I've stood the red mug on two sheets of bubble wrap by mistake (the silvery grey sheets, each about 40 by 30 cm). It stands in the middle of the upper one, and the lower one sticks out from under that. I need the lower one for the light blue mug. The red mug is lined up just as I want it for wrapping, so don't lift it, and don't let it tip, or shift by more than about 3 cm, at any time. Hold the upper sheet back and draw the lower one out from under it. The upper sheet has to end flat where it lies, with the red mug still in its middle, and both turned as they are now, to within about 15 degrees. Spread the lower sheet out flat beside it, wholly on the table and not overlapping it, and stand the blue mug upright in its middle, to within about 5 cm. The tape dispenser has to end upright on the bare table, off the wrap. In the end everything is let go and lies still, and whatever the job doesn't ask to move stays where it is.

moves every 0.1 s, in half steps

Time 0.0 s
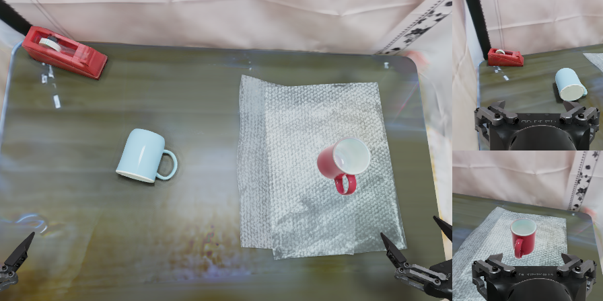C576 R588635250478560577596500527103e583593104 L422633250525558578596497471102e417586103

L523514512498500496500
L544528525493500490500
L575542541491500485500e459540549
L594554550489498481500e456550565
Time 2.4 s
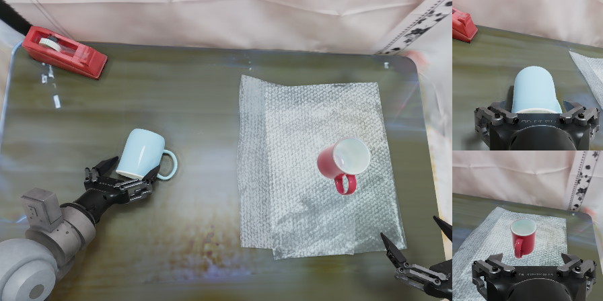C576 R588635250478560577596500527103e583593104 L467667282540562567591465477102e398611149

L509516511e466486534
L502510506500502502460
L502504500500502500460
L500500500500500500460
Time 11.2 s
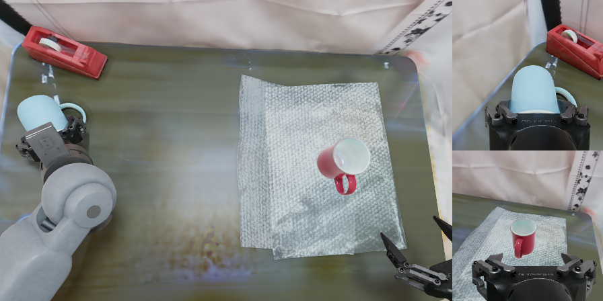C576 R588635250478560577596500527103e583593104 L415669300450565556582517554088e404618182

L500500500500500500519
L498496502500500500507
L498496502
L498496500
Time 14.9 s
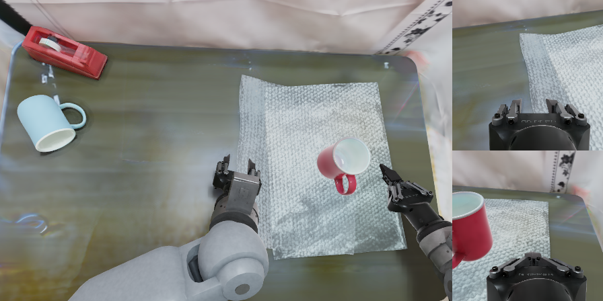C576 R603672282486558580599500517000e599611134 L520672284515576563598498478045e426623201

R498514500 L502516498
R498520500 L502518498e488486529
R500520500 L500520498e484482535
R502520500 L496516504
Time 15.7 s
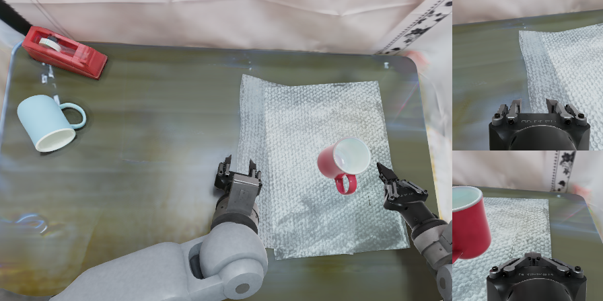C576 R603675283486556581598500517000e598612135 L521675284516575564598497479044e423620207

R501518484 L493514488
R501518484 L493514488496502504460
R501520484 L493514486496502504460
R501520484 L491514491498500504467
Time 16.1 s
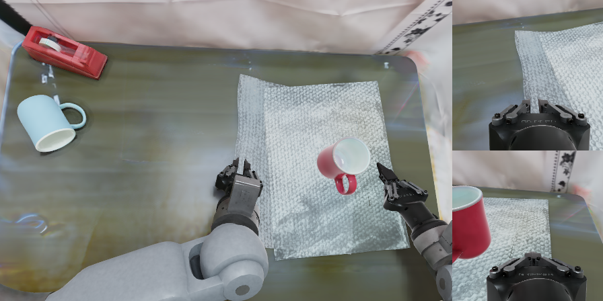C576 R603675283486556582598500517000e598612135 L522675284516576563597498478012e423619209

R501520484 L489514493498498502485e494496506
R501520484 L493514490498500502491e494496506
R501520484 L493514492496500502491
R501520484 L493514492496500502491
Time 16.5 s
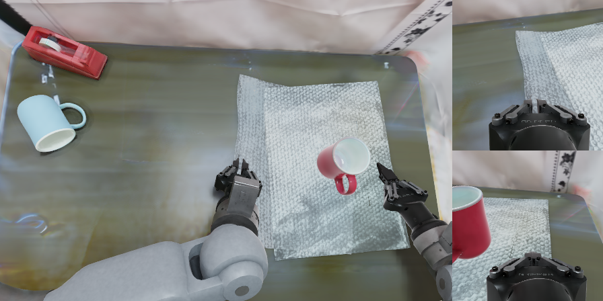C576 R603675283486556582598500517000e598612135 L521675284516575564598498478010e422618210

R501522484 L493514492
R501522484 L493514492
R501522484 L493514490
R501522484 L493514490
R501522484 L493514492
R501522484 L493514492
R501522484 L493514492
R501522484 L482500495498496502491
R501520484 L470488498498490502491
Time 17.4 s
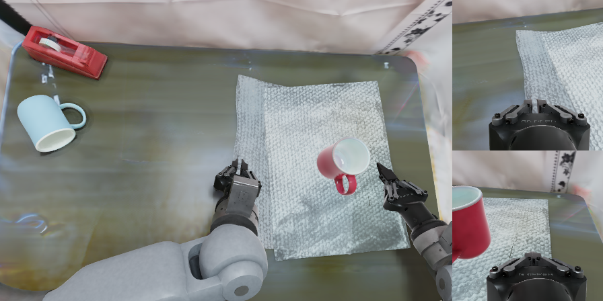C576 R603675283486556582598500517000e598612135 L520675283514576563598498480010e422618210

R501522484 L452486501498484502491
R501522484 L446488504500482500491
R501522484 L422496501500478500491
R501522484 L406498498500474502491
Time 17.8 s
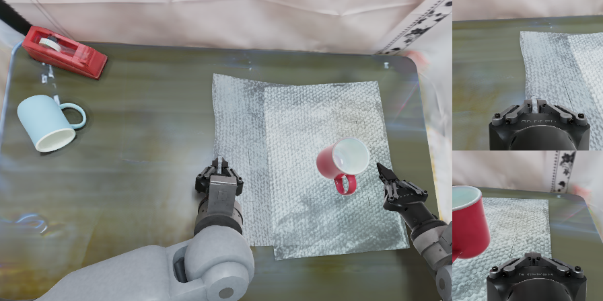C576 R603675283486556582598500517000e598612135 L506673284505577564600498494010e416618205

R501522484 L396498499500484502491
R501522484 L396498499e424482445
R501522484 L388496502e416474439
R501522484 L396496497
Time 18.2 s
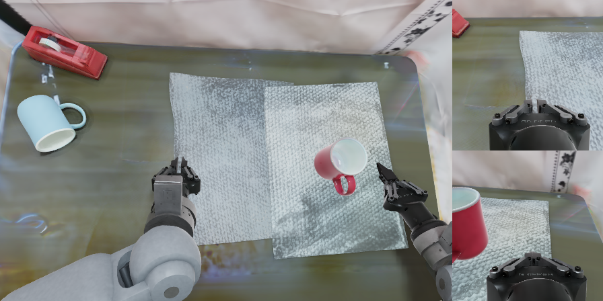C576 R603675283486556582598500517000e598612135 L484674284502577564600499499010e401613196

R501522484 L394494499
R501522484 L396496497
R501522484 L400496497
R501522484 L400496499e435444454
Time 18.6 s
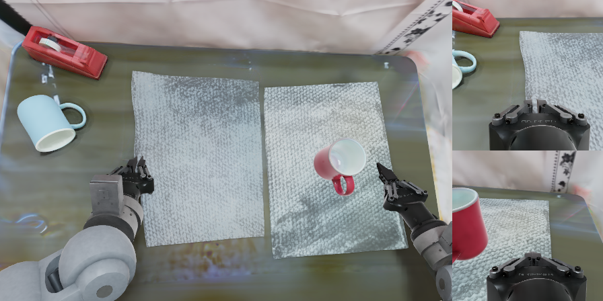C576 R603675283486556582598500517000e598612135 L462673284502577564600499499010e385601189

R501522484 L416498500e451452459
R501522484 L430498499
R501522484 L454498499
R501522484 L468498498
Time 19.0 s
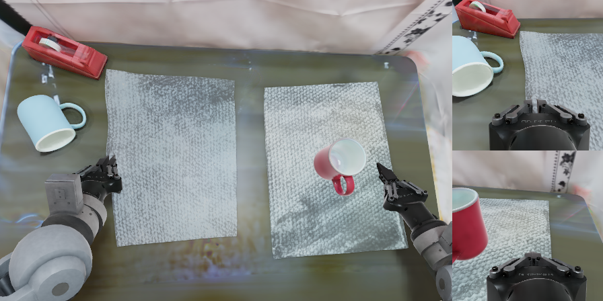C576 R603675283486556582598500517000e598612135 L449673284501576564600499499010e377592184

R501522484 L488500497
R501524484
R501524484
R501522484
R501522484
R501522484
R501522484
R501522484
R501522484
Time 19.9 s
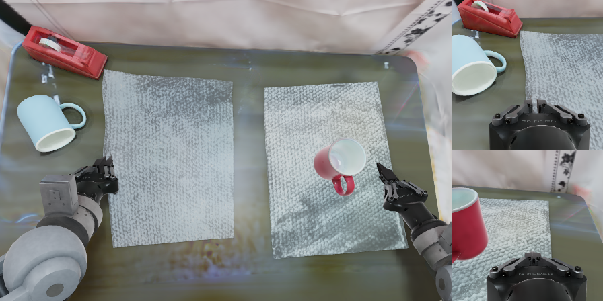C576 R603675283486556582598500517000e598612135 L448673284501577564600499499009e376591183

R501522484 L502500498500504500491
R501522484 L504500498500510500491
R501520484 L500500496500514500491
R501520484 L500500494500514500491
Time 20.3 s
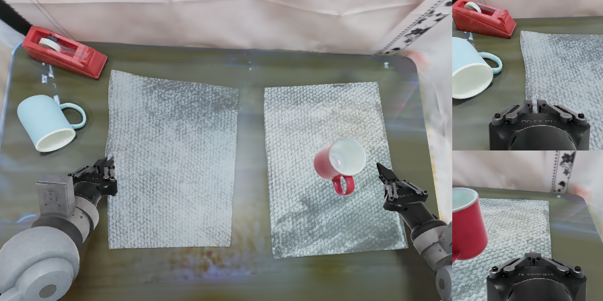C576 R603675283486556582598500517000e598612135 L449673283507576564600498492009e374588183

R501520484 L498500496500510502491
R501520484 L502502496498506500491
R501520484
R501520484
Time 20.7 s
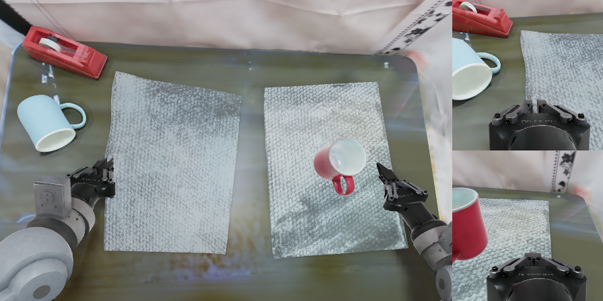C576 R603675283486556582598500517000e598612135 L449673283509577563599498488009e373586183

R501520484
R501520484
R501520484
R501520484
R501520484
R501520484
R501520484 L500502500500500500525
R501520484 L500502500500500500525
R501520484 L500500500500500500521
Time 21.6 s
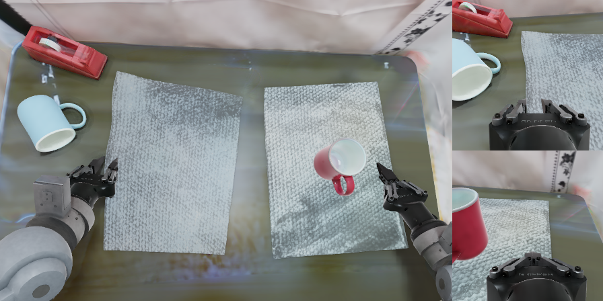C576 R603675283486556582598500517000e598612135 L449673283509577563599498488030e373586183

R501520484 L500500500500500500507
R501520484
R501520484
R501520484
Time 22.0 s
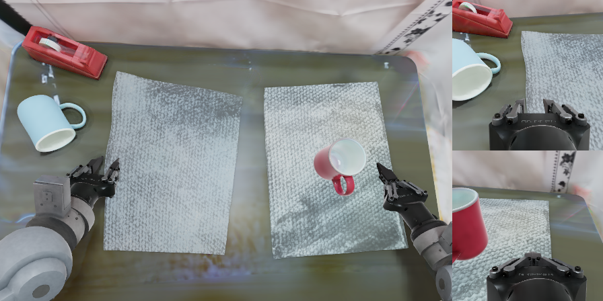C576 R603675283486556582598500517000e598612135 L449673283509577563599498488034e373586183

R501520484
R501492486 L500476494
R501466488 L497454490
R495436480498500500514 L486424495502490500510
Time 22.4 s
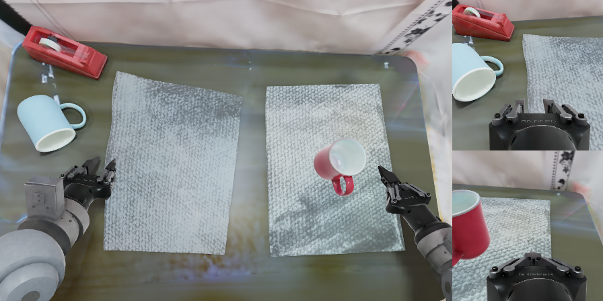C576 R603672280486558580599501517001e598611132 L447668282507577563600499490035e372583183

R488412477502498498512 L474410498502478498510
R479422453502498498538 L461410511504460494528
R472434438502498500531 L447420520502448494523
R467446426500500500540e487444425 L440448526502444494535e526548506
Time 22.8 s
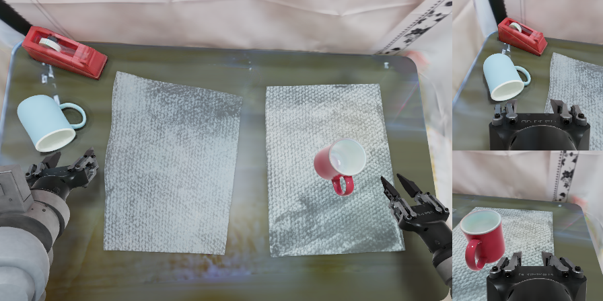C576 R599657271486558580599500517040e597604122 L436652284489577563598496522065e372583183

R467444426500500500533e487438425 L434470530504444494524e532556506
R467446428500498500540 L435506520499452492528
R470450434500500500533 L441520520500460494517
R477462449500500500530 L455518515500472498515
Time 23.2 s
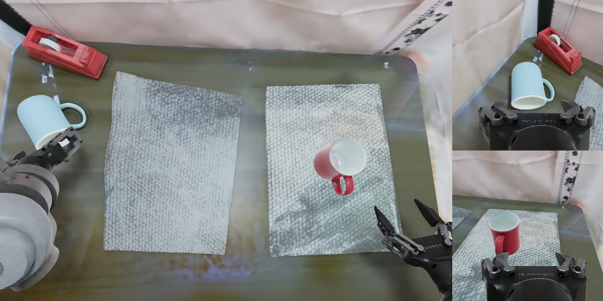C576 R593648257486558580599500517089e593593109 L424652288473577557585492551096e377592185

R484472467500500500518e496458468 L473514510500482498507
R493486482500500500509e507472485 L484506505500490500500
R495496492 L494502502
hold
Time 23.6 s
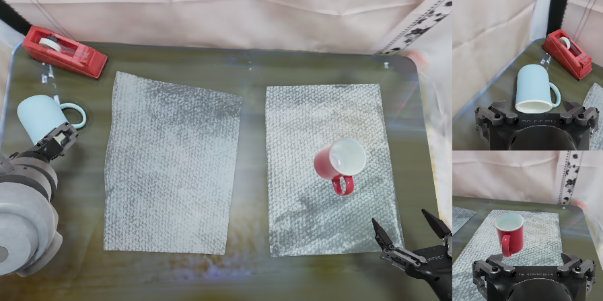C576 R592645254486558580599500517102e592589105 L421653289470578555582492557101e378594186

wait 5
L493520515
L486538527
L478554536
L475560540500500498500
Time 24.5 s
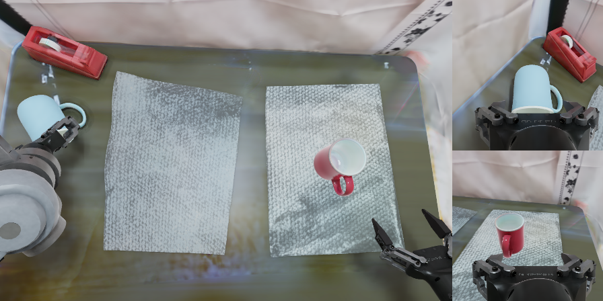C576 R592645254486558580599500517102e592588105 L419661295470577556582491556101e380596187

L476552534
L478542524
L489528517
L491520511
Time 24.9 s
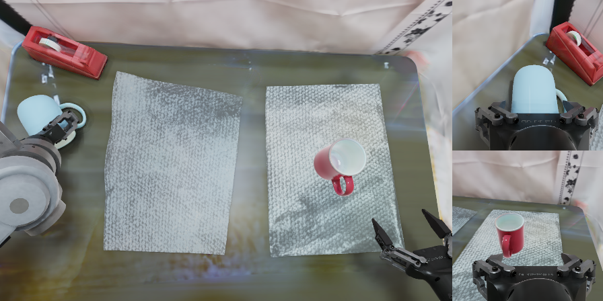C576 R592645254486558580599500517102e592588105 L416668300470578556582491557101e382597188

L496510506500500500460
L500504502500500500460
L502500502500502500460
L502500500500502500460
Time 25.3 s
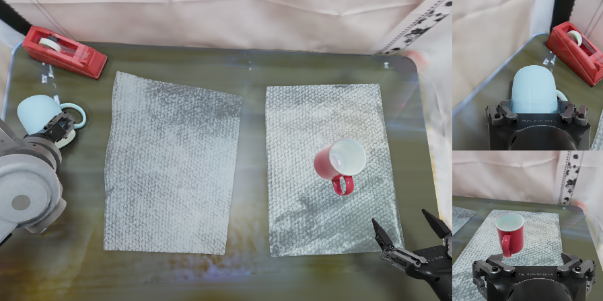C576 R592645254486558580599500517102e592588105 L415669301470578556582491557080e382598188

L502500500500500500460
L500500500500500500460
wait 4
L502474500
L502448500
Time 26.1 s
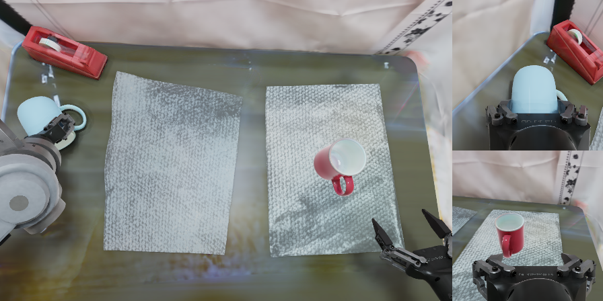C576 R592645254486558580599500517102e592588105 L416667300470578555582491557080e382598188

L522432503499490486490
L540434499498478470490
L562452498497470458490
L570468495495464452490
